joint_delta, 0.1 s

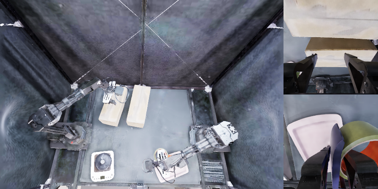R joints 28 9 18 -1 64 19, -171 -141 92, 2 -1 -100, 98 17 2, 15. L joints 47 -7 14 -21 72 61, 216 172 234, -9 -39 -92, 98 -18 -1, 58. Camera -176 11 1143, 43 -1 -90, 2 -100 2

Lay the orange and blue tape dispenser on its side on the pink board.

R557490517498488520485 L500500500500500500501
